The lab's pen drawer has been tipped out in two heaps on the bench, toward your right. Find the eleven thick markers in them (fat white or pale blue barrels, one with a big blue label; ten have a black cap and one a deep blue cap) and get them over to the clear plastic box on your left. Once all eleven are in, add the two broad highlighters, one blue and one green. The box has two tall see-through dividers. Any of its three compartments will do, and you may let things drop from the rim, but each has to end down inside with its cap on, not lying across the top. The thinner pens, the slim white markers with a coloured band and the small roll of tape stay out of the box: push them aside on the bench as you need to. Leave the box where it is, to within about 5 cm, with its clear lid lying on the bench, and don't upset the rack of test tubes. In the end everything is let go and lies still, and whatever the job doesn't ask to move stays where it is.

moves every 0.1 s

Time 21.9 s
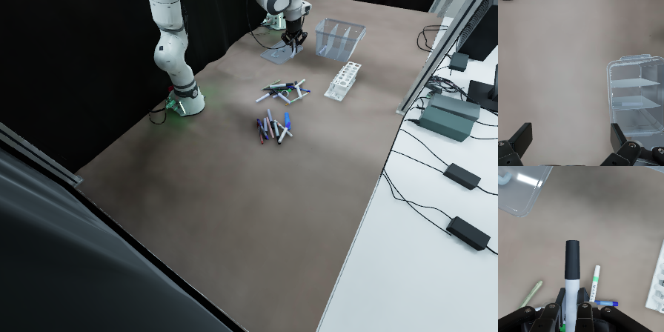C556 R555670549518598508594485468015e443558502 L669601640503600506438506421088e571552705

R555457574518513486490
R560469578520513486490
R565480581520513486490
R570491581520512486490
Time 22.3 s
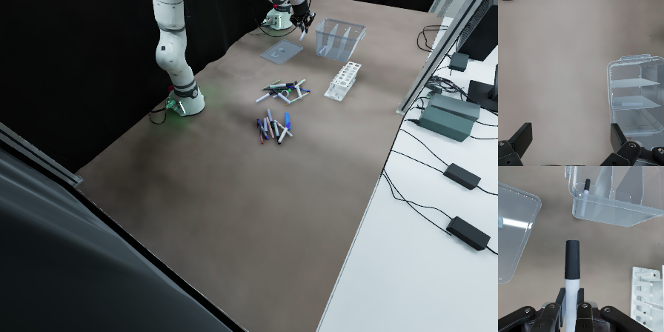C556 R570658571536591521585477453015e448562506 L669601640503600506438506421088e571552705

R574499580519512486490
R576504580518511487490
R577505580517510487490
R577509580516509488490
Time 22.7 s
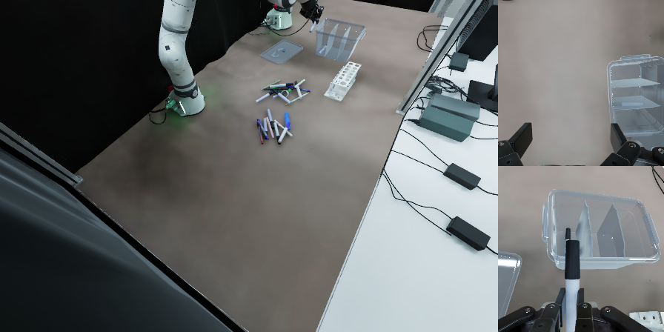C556 R589658593549581531576476440015e462574515 L669601640503600506438506421088e571552705

R577512581515508488490
R571520575512506490490
R566527569510505491490
R554525552507503493490
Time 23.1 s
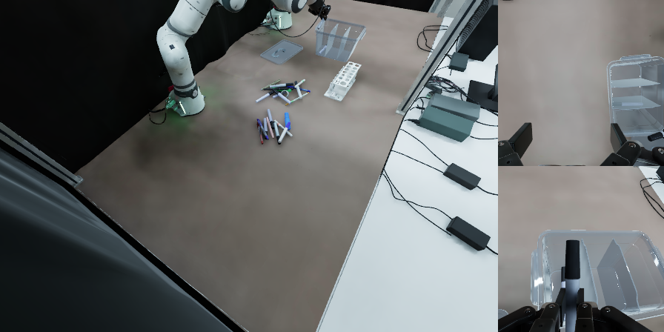C556 R605664615557574536571477434015e473593527 L669601640503600506438506421088e571552705

R543520537504502495490
R531509520503502496490
R522499508502502497490
R515493502502502497490
